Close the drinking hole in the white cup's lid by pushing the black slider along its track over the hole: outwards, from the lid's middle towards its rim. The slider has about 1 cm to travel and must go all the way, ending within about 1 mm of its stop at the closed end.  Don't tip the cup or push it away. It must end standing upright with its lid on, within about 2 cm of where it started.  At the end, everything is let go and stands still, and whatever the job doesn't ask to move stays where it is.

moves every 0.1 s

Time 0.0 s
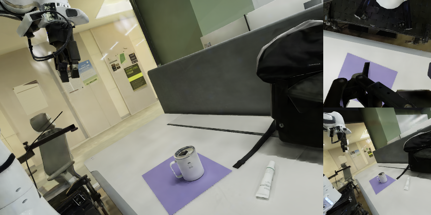C512 R426490407477596486430494571088e342420351

R509509503500500499460
R519517505500499498460
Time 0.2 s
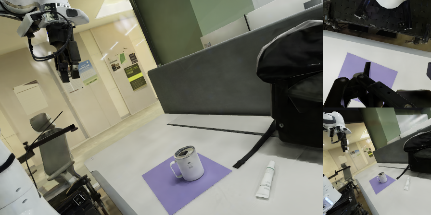C512 R427490407478597486430494571081e342420351

R537534510500498495460
R551548512500497494460
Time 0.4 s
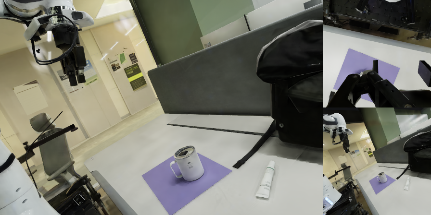C512 R432495409481597487429495570060e345419353

R559558513500496493460
R563563513500496493460
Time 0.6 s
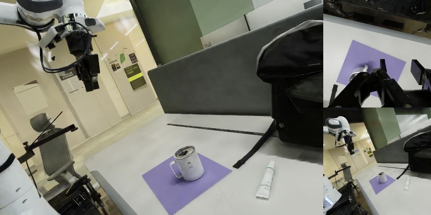C512 R440503412485598488428498569040e350417357

R563564513499496493460
R562564512499496493466
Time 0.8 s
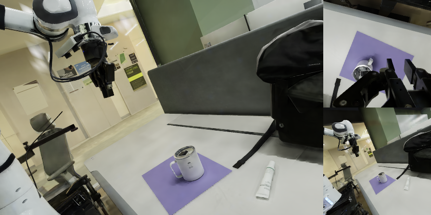C512 R449513414489599488427501569019e357415361

R561564512499496493476
R560565512500495493486
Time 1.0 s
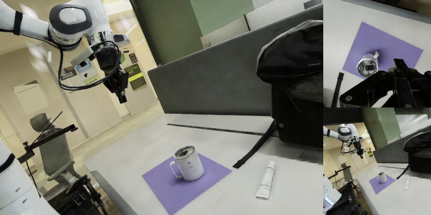C512 R457523417493599488426503568002e365414367

R559566512500495493500
R558567511500495493500
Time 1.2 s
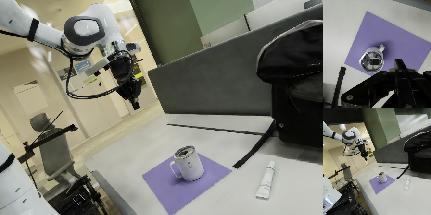C512 R465533419497599488425506566000e373414372

R557569511499496493500
R557570512499496492500
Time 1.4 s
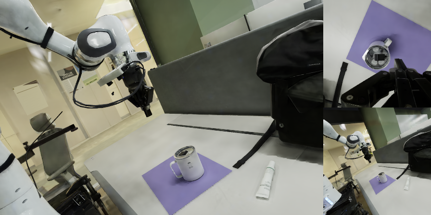C512 R472543420501599489424508565000e382415378

R556572512499496492500
R554574512499496492500
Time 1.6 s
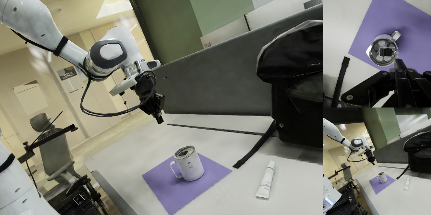C512 R478553422506599489423511563000e391418383

R547569510499497493500
R542563509499498493500
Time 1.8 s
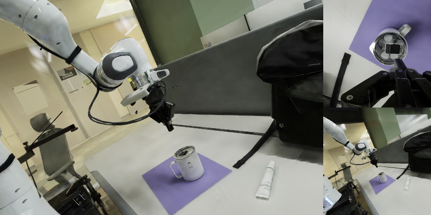C512 R484564423509599489422514561000e399422389

R534549508499499494500
R528538506500499495500
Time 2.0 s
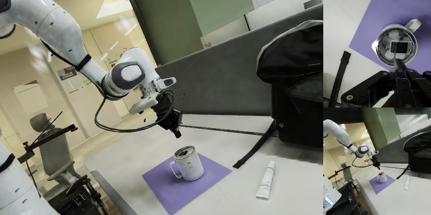C512 R487572424511599489422516560000e406427393

R521521505500500496500
R516509503
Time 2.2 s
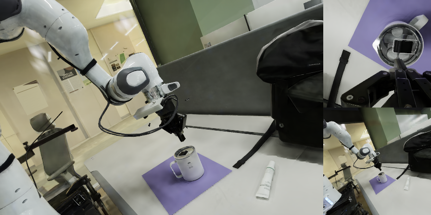C512 R489576425512599489422516560000e409429395

R512501502
R510497502
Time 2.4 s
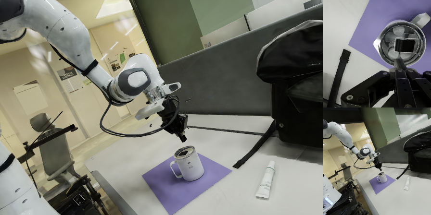C512 R490577425513599489422516560000e409430395

R508497501
R506498501
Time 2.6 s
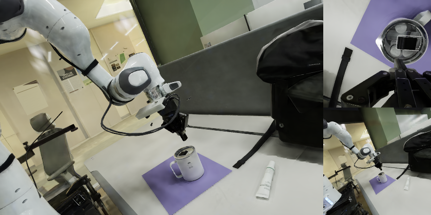C512 R491576425514598489422517560000e409430395

R503500500
hold
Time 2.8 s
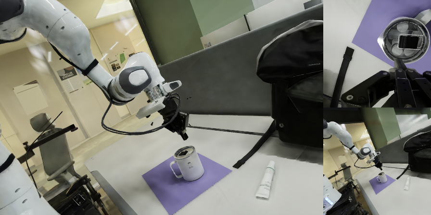C512 R492576425514598489422518561000e409430395

hold
hold
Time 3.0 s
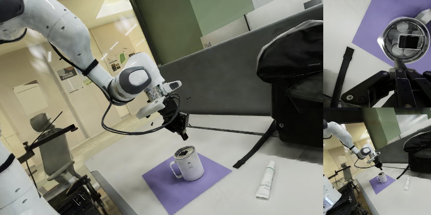C512 R492576425514598489423518561000e410430395

hold
hold
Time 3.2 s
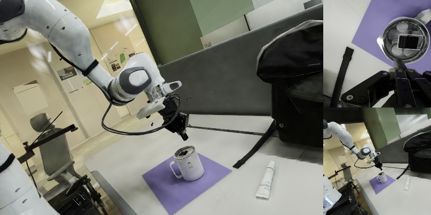C512 R492576425514598489423518561000e410430395

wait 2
R498500497
R495502494
R491506489500502500500
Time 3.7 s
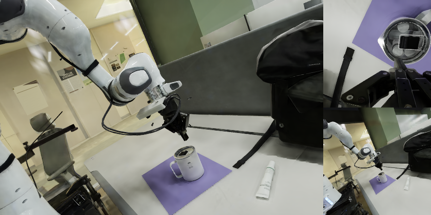C512 R492576424514598489423518561000e410430395

R486510485
R483515484500503501500
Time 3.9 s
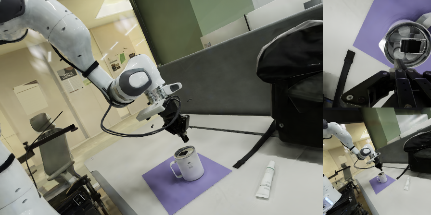C512 R491578422514598488423518562000e410430395

R482519486500503501500
R485518490
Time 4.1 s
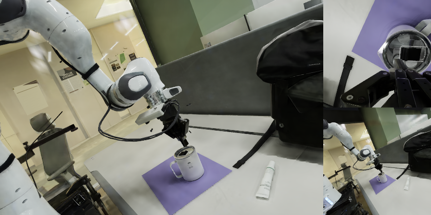C512 R489581420514598488424518563000e411431396

R489516494
R492513497
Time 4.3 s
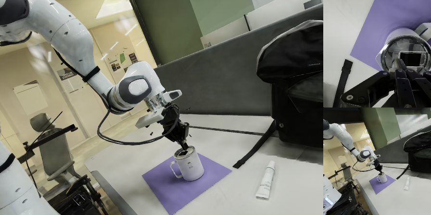C512 R488583420513598488425518563000e412432397

R495511499
R496509500
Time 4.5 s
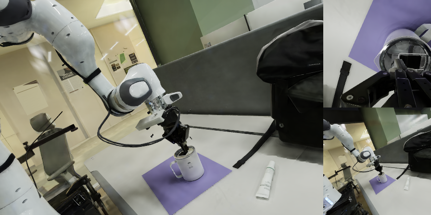C512 R488585420513598488425518563000e413433397

R497508500
R498505500
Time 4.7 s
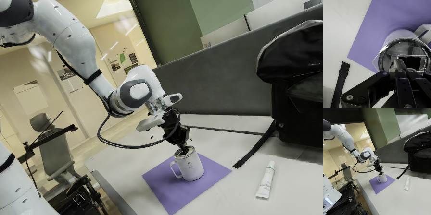C512 R488586420513598488425518563000e413433398

R499502500
hold
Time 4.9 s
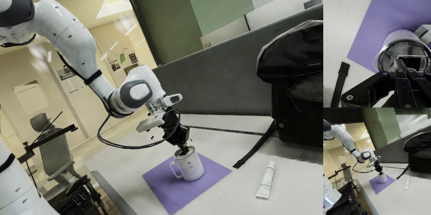C512 R488586420513598488425518563000e413433398

hold
R497502501
R494503503
R491503504
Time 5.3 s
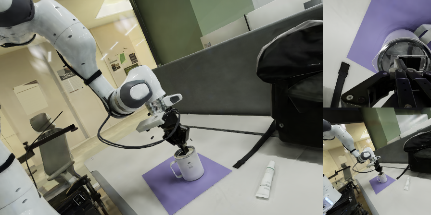C512 R488586420513598488425518563000e413433398

R489503505
R488503505
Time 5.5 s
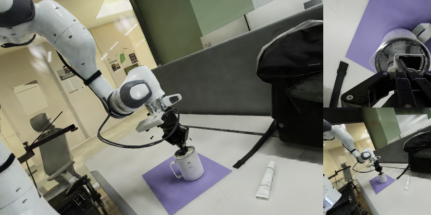C512 R487586421514598488425518563000e413434399

R487503504
R488503503
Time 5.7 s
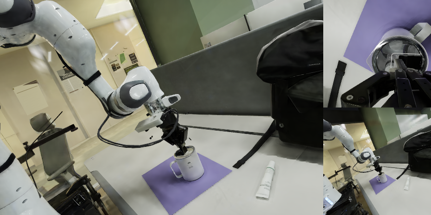C512 R486586422514598488425518563000e413434399

R488502502
R488502502
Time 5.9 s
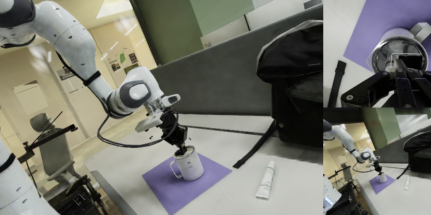C512 R486586422514598488425519563000e412434399

R488503502
R488499501
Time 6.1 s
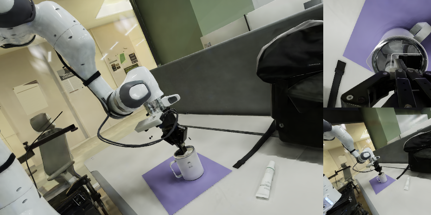C512 R486586423514598488425519563000e412434399

R488494501
R490482500
R491470500
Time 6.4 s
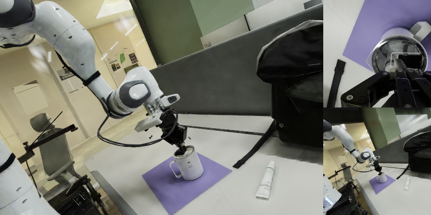C512 R486586423515598488425519563000e412433399

R494453500500501501540
R496441499500501502540
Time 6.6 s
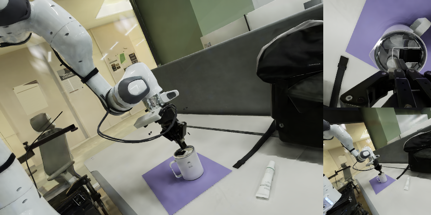C512 R488581424515598488425519564008e410431398

R497438499500501502540
R497439500500500502540
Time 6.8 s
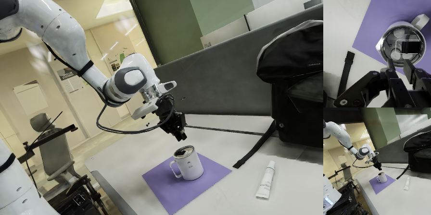C512 R489572424516598487426520565027e405427395

R496451500501499503540
R495462500501499504540
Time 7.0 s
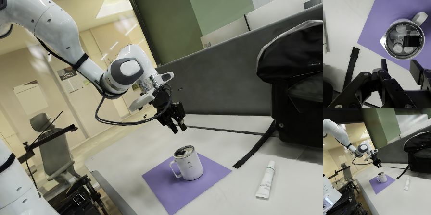C512 R490565424517598488427521565046e402424392

R493474500501499504540
R492482500500499504537
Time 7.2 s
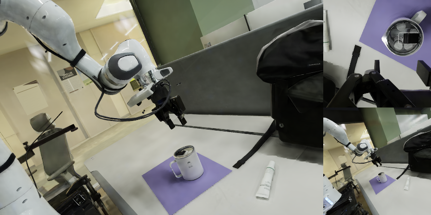C512 R491562424517598488427521565066e400423391

R491488500500498504528
R491492500500498504518
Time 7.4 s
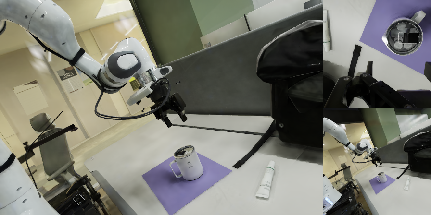C512 R491561425516598488427521565084e400423390

R491493499500498504509
R491494499500499504500
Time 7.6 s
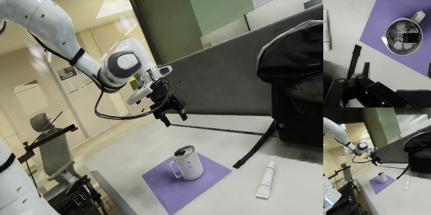C512 R490561425516598487427521565089e400423390

R492494499501499504500
R492494499501499503500
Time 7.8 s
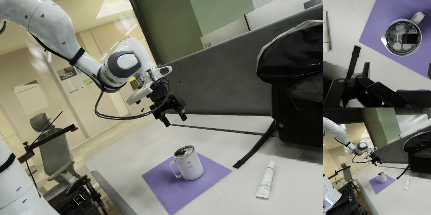C512 R490561425515598488426520565089e399423390

R493494499501499503500
R495495499
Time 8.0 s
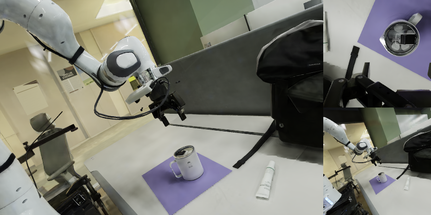C512 R489560425514598488426518564089e399422389

R496497499
R498499499
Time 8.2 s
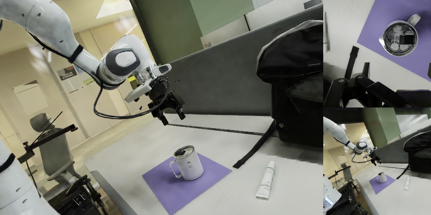C512 R489559425513598488425518564089e398422389

R498501499
R498502499
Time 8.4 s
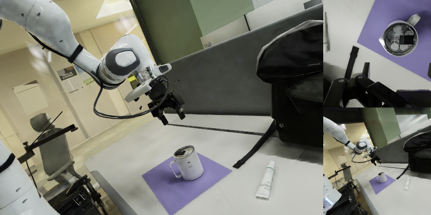C512 R489559424513598488425518564089e398422389

R498502499
R499502500
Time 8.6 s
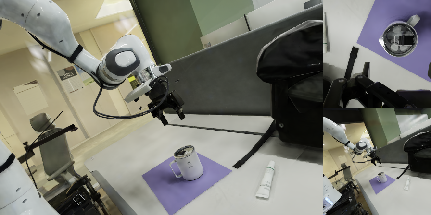C512 R488559424513598488425517564089e398422389

hold
hold
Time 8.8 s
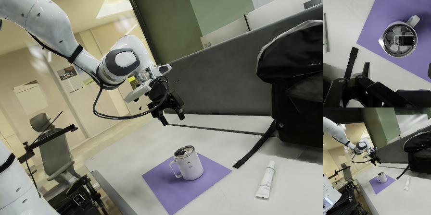C512 R488559424513598488425517564089e398422389

hold
hold
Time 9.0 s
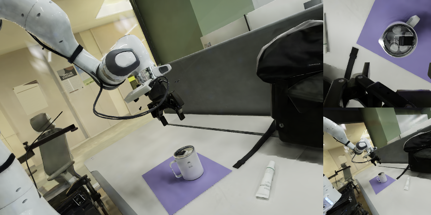C512 R488559424513598488425517564089e398422389

hold
hold
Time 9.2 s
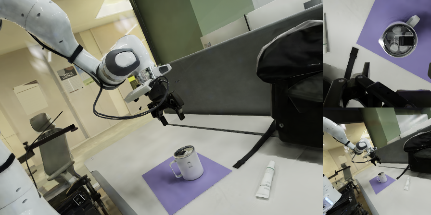C512 R488559424513598488425517564089e398422389

hold
hold
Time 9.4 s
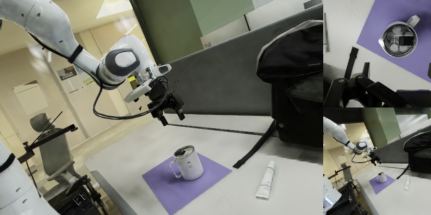C512 R488559424513598488425517564089e398422389

hold
hold
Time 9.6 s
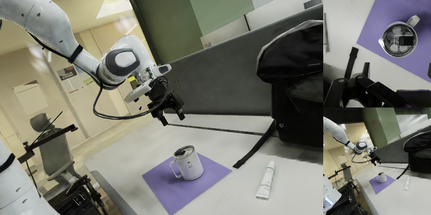C512 R488559424513598488425517564089e398422389

hold
hold
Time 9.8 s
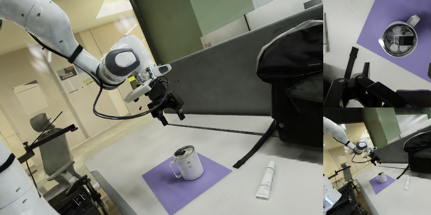C512 R488559424513598488425517564089e398422389

done
